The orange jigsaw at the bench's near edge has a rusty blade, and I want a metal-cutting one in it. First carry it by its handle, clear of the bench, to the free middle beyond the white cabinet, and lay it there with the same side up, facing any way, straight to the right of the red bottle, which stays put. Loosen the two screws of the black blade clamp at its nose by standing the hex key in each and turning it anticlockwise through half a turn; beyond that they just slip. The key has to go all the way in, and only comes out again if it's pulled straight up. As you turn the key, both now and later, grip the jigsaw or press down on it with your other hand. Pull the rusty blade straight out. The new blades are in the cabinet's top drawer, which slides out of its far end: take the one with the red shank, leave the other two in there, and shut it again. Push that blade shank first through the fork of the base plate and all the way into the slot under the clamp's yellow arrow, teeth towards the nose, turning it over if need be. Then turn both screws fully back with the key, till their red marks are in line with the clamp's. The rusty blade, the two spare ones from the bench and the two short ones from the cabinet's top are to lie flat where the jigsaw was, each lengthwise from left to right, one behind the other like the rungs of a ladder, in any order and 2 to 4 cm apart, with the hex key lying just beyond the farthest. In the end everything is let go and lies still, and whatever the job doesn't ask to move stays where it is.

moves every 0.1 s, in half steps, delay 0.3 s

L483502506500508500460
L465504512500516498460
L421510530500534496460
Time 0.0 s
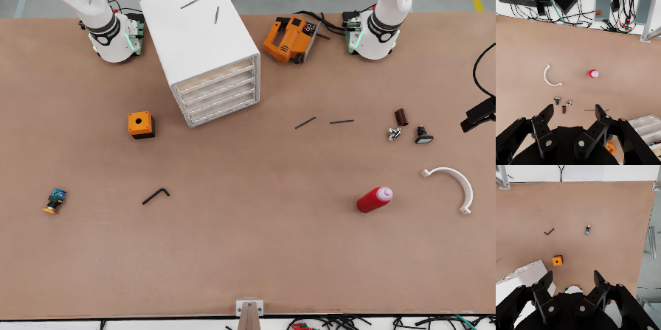C570 R355627333501600509400501499089e363583441 L625644322495600499401495487089e627584442

L383514547497552494474
L356516562497564490490
L348514573495570489500
L352514578492572487500
L356514578490574487500
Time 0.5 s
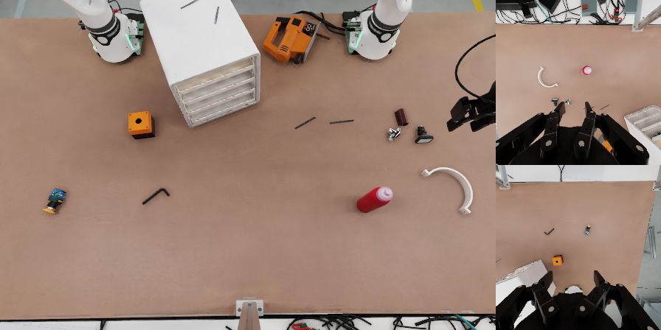C570 R355627333501600509400501499089e363583441 L610647325495600501400495508048e625584444

L365518581490576487500
L371522586492576487500
L381526597492576487500
L388530606490578487500
L393532614490578487500
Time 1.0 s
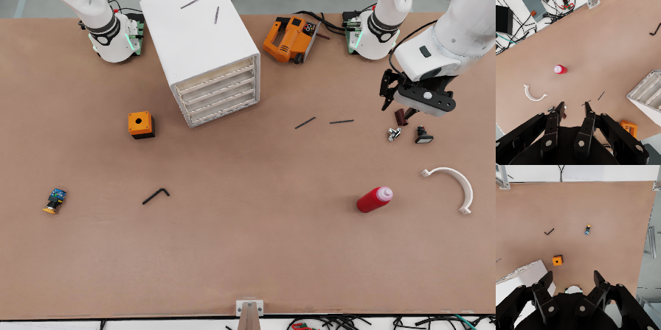C570 R355627333501600509400501499089e363583441 L578650339500600499414501551048e621582452

L398532619490578487500
L400532621488578487500
L402532621488578487500
L410536624488580487500
L419540627488580487500
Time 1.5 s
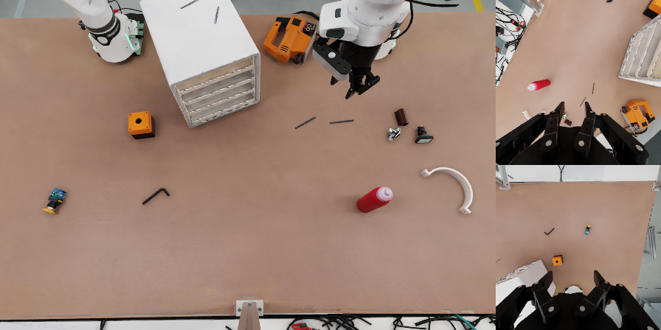C570 R355627333501600509400501499089e363583441 L553657359504600496449506586048e618581460

L432544633488580487500
L442546636488580487500
L450548639486580488500
L453546641486580488500
L457548640487580490500
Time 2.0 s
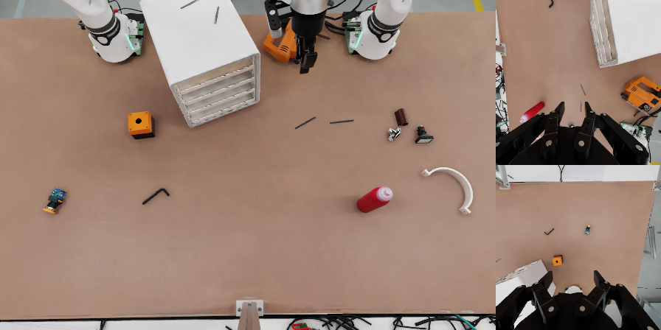C570 R355627333501600509400501499089e363583441 L533666384507599491496509599048e618581469

L459548640487580490500
L473554640485580490500
L483558641485582490500
L495562642483582490500
L503562641483582490500
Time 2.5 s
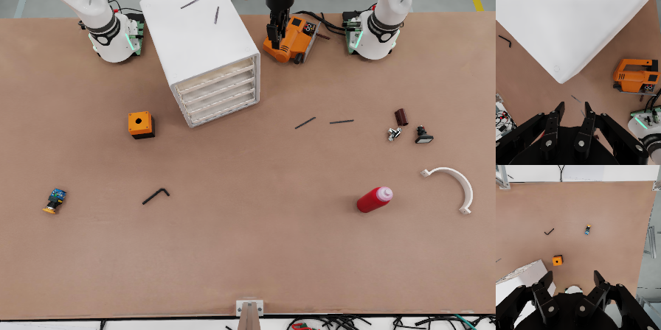C570 R355627333501600509400501499089e363583441 L520676413506599484545511588048e621581477

L507562640483582490500
L509562638483582490500
L514564635483582490500
L518568633483582490500
L532574627481582492500
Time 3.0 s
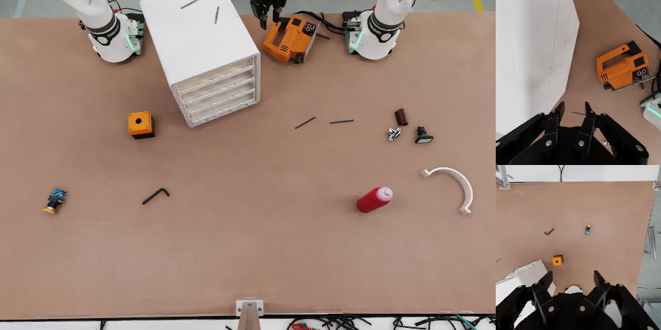C570 R355627333501600509400501499089e363583441 L517690444503597477584511554048e625581483

L539578624481582492500
L545582623481582492500
L547584623483582490500
L542586616485578490500
L537592608487574490500
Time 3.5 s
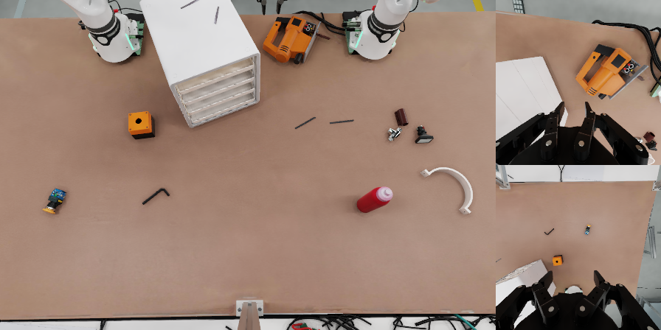C570 R355627333501600509400501499089e363583441 L521706471495595469600507505048e627582485

L521598574493556491500
L509604541497540492500
L497590512503520496500
L493576505509508495500
L493548509511500495500
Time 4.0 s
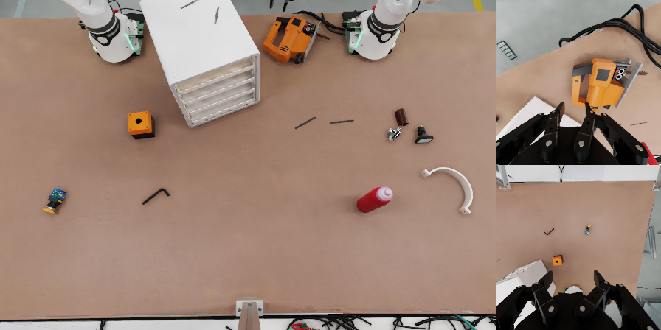C570 R355627333501600509400501499089e363583441 L528721488484591462593500462048e622582484

L490524513510498497500
L488506516
L489496509
L491494505497502504500
L492494503497502504500
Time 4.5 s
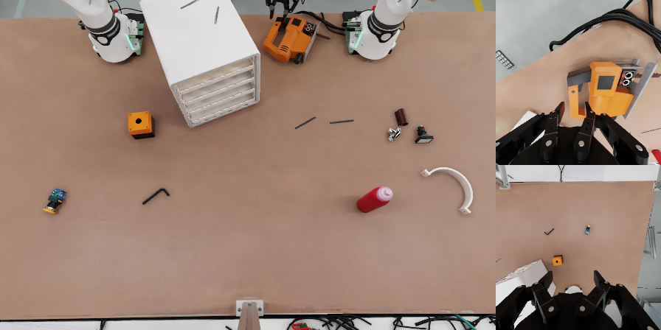C570 R355627333501600509400501499089e363583441 L528731488487594467592498460048e608582474

L494494501
L496496498
L497496494
L497498494
L500498496
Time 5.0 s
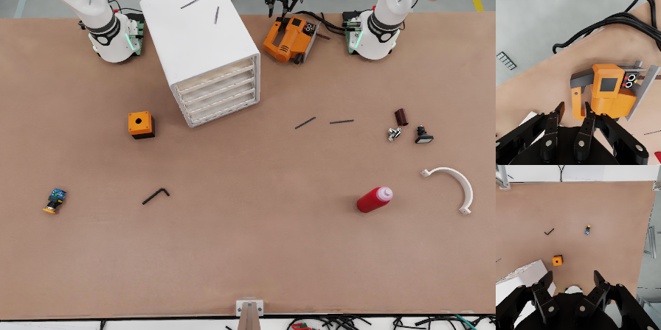C570 R355627333501600509400501499089e363583441 L527731489485593467591500459048e607583473

hold
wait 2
L500508496
L499518492
L498538486
L501558488
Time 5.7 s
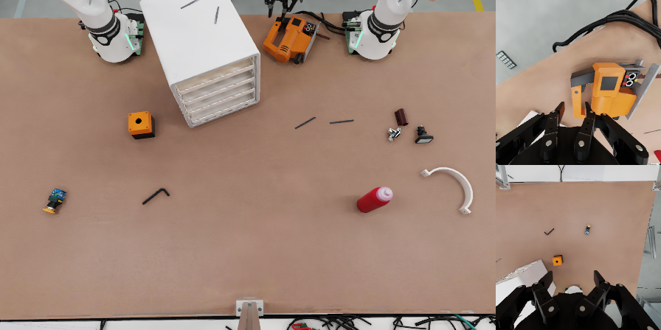C570 R355627333501600509400501499089e363583441 L527731488485593466591500459048e606583472

L503558496507498493500
L504562503511498491500
L505560507509498491500
L503554508507498493500
L503548508505498493500
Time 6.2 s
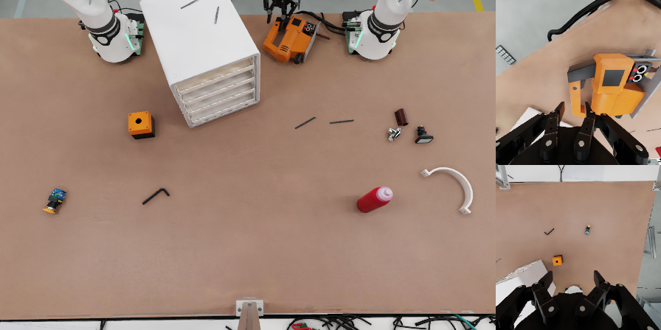C570 R355627333501600509400501499089e363583441 L525735483482591463591501458048e600585466

L503542510505500495500
L503536508503500496500
L505536505
L507534505
L507530507
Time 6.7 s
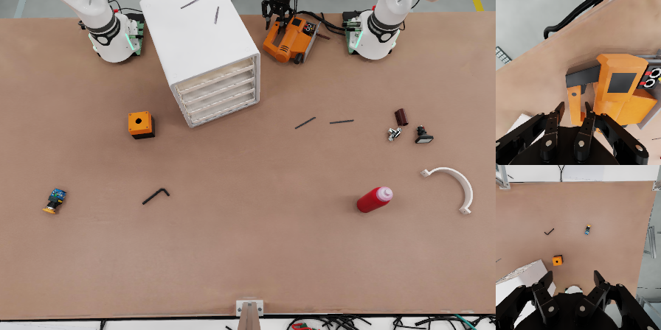C570 R355627333501600509400501499089e363583441 L524741482483592465591501459048e592589458

L509530509
L509528509
L509526509
L509522509
L509520509
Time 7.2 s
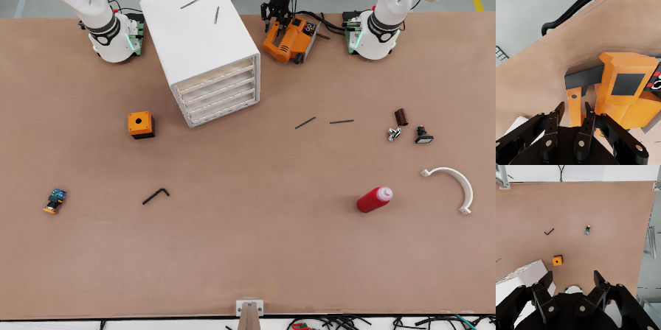C570 R355627333501600509400501499089e363583441 L524744481483592465591501459048e589590456

L509518509
L511518509
L509518509
L507512507
L502508504
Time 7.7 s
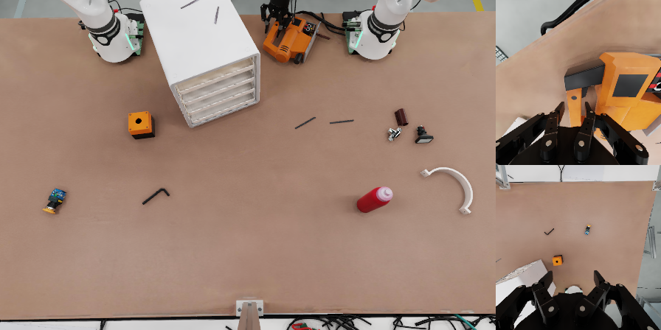C570 R355627333501600509400501499089e363583441 L524745482484592465591501459048e588591455

hold
hold
hold
hold
hold
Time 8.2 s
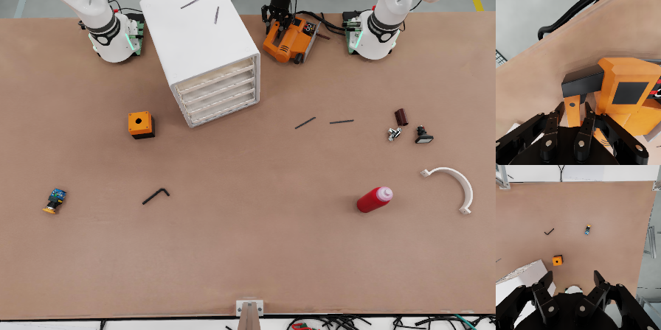C570 R355627333501600509400501499089e363583441 L525747483485593466591500459048e586592454

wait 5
L500496500500500500460
L500496500500500500460
L500498500500500500460
L500498500500500500468
L502498500500500500472
L502498500500500500472
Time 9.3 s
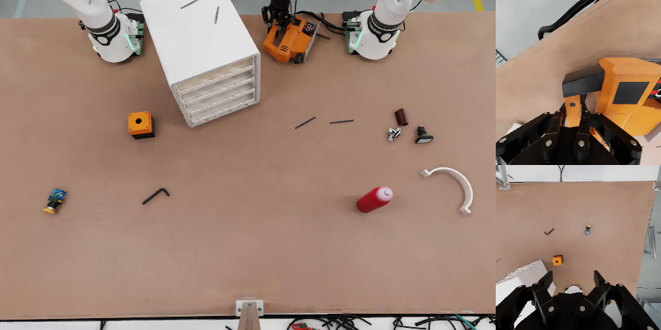C570 R355627333501600509400501499089e363583441 L525747483485593466591500459028e586592454

L502498500500500500472
hold
L502490500
L502482500
L502458500
L502434500
L499408494
L498388482494506503490
L497396472491508505490
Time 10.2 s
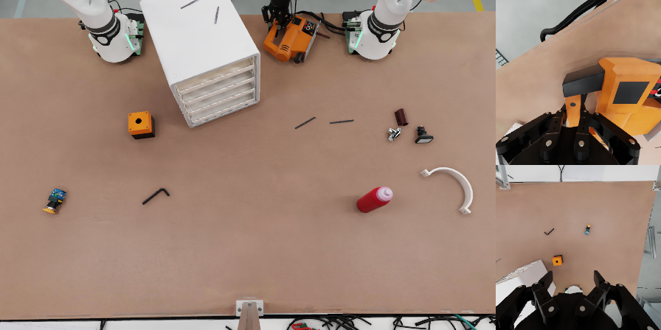C570 R355627333501600509400501499089e363583441 L525745485487594468592499461028e589591457

L495412462487508510490
L493440461485506510490
L492460469487506510490
L489474479491506505490
L489484491496506502490
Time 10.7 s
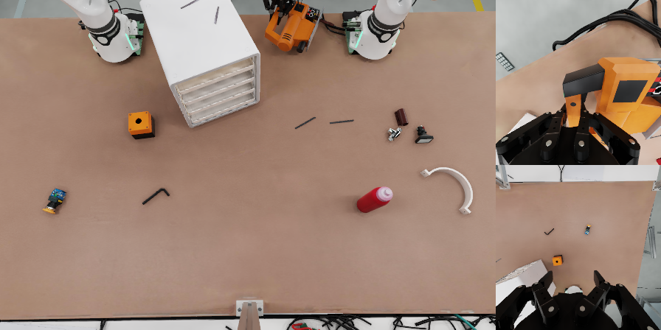C570 R355627333501600509400501499089e363583441 L526731485488594469592499461028e605583470

L485486496
L486486498
L485486496
L485486494
L487488494
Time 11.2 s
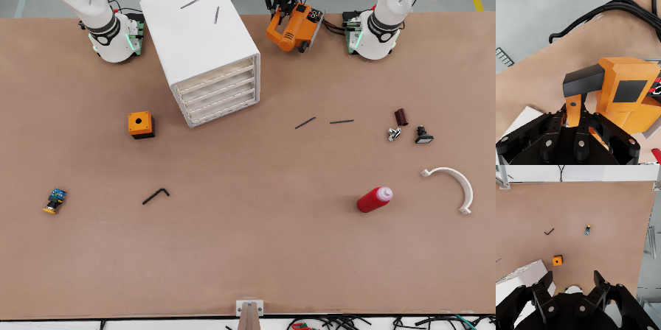C570 R355627333501600509400501499089e363583441 L527730483486593466592499460028e611582477

L491492495
L494496497
hold
hold
hold
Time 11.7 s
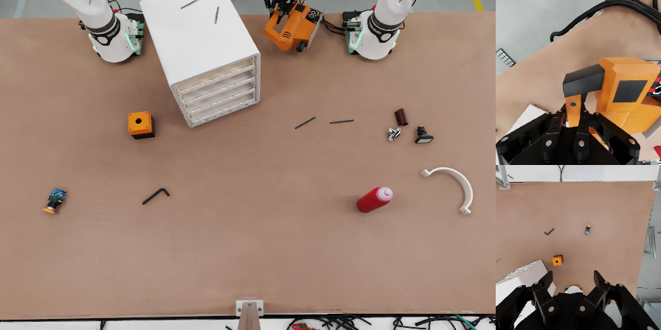C570 R355627333501600509400501499089e363583441 L525728482484592465591500458028e612582478

hold
R500500500500500500460 L503502492
R500500500500500500460 L504502481
R500500500500500500460 L507502457502496500490
R500500500500500500464 L512502434
R500500500500500500479 L520504403500494500490
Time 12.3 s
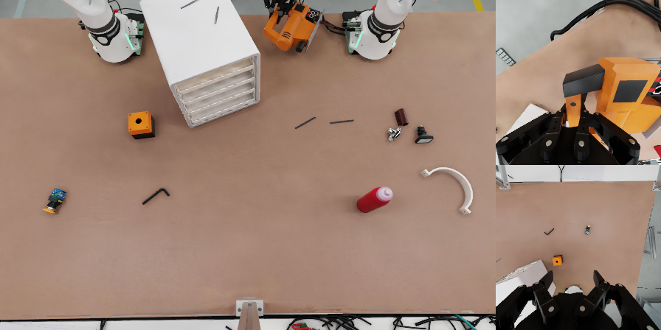C570 R355627333501600509400501499072e363583441 L525728482485593465591500458028e612582478

R500500500500500500488 L527504378498494500490
L531502361496494500490
L533502355496494502490
L535502355496494502490
L535504357496494500490
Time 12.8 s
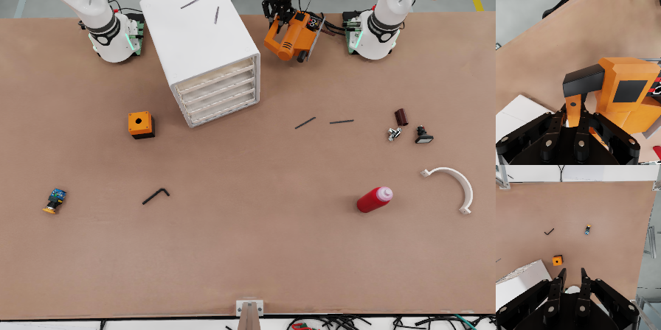C570 R355627333501600509400501499035e363583441 L525728465487593467592500462028e613582477

R504506498500496500500 L535504359496494500490
R505512495500492500500 L534506363
R515530490500478498500 L532508365500496500490
R526546481498466498500 L532512369
R539570473498450496500 L527516374504498498490
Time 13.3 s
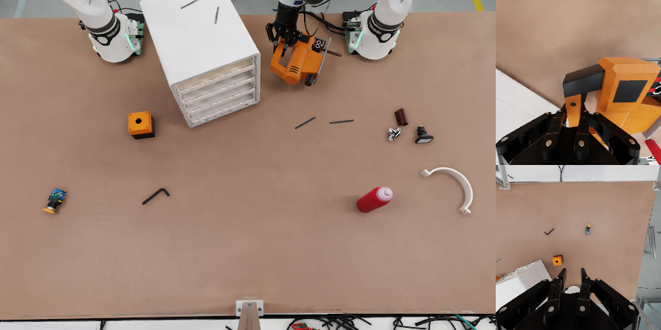C570 R355628333501600509400501498035e363583441 L529727436487592464594500467028e614581474

R548586468498440496500 L519520375506498497490
R556600467496432497500 L509522376508498499490
R558606467496428497500 L501524375508500499490
R559608469496426497500 L499526375508502499490
R559608471498424496500 L499528373508502499490
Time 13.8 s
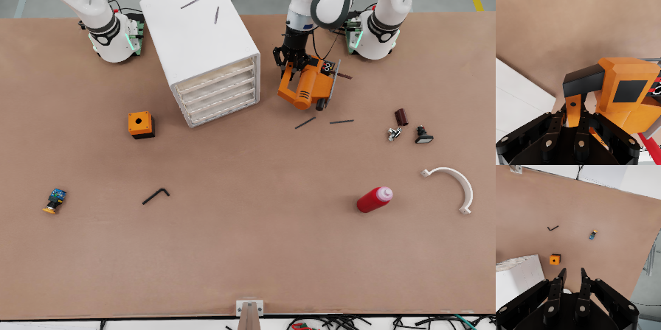C570 R362639328501600508405503469035e364583440 L535725408489591461596499470028e613582464

R557606471498424496500 L493528374508502501490
R557606471496426497500 L489530374506502501490
R559606471496426498500 L471532379506502499490
R559606473496428498500 L455534383
R559606475496428498500 L434538389
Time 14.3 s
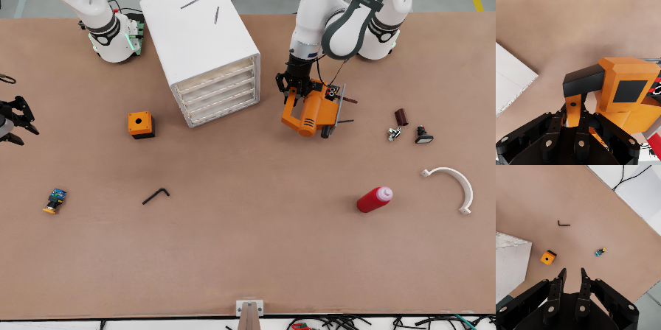C570 R373660322500600506430505429035e366585437 L536725382489592462596499472028e611584447

R559606473496428498500 L418540393
R557606475496428500500 L409544396506500499490
R555604475496430500500 L403546399506500499490
R555604475496430500500 L399550401508498499490
R555604475496430500500 L397550402508498497490
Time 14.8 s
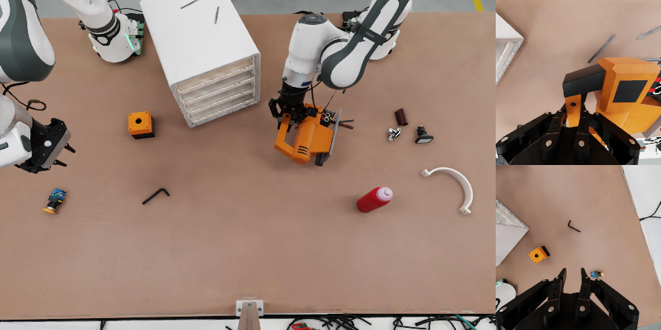C570 R385681317501600504469504405035e368587431 L526725358489592462596500471028e609592429

R555604475496432500500 L397552400506498497490
R555606475496432502500 L399552397506498497490
R558606477496434502500 L399554397506498497490
R558606477496434502500 L401556395506498497490
R558606479496434500500 L403558395505498495490
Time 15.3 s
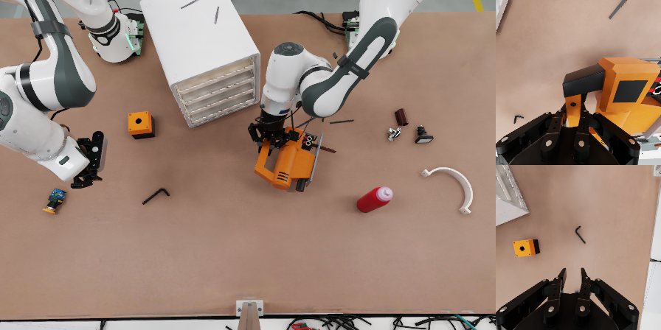C570 R396702313501600503512503401035e371593422 L509726337488592462596500471028e603606413

R558606477496436500500 L402560393505498495490
R552602478496444500500 L407564398505498495490
R546598478496450500500 L412570402506498497490
R536584478496462500500 L426582420506496497490
R526572479496472500500 L442592437505496495490
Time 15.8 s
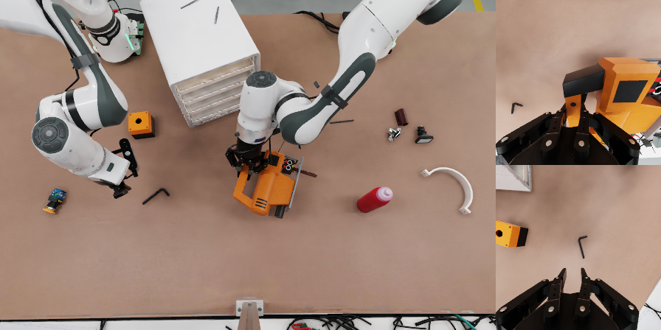C570 R407722312500600502550501413035e373600412 L493727317488592462596500470028e593625404

R516550480496482500500 L463602460503496496490
R510532481498490500500 L479606478503496496490
R508514483498492502500 L493600493503496496490
R506502485498494502500 L502592500503496494490
R506496487496494502500 L507578505503498494490
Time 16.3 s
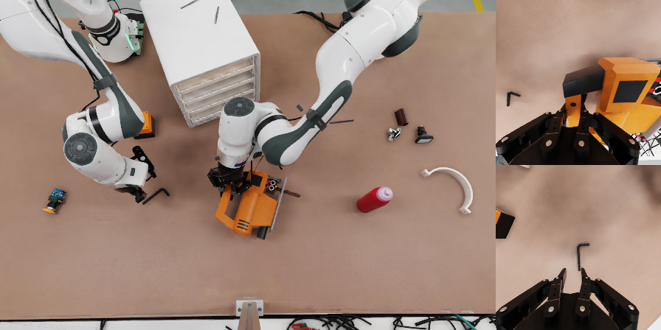C570 R411737311501600501562501422035e375606406 L481734304487592463595502470028e583645401

R505496489 L509570507503498494490
R505498489 L509562509503498494490
R505498489 L509558511503498494490
R505498491 L507556511503498494490
R503500494 L508554513503498494490
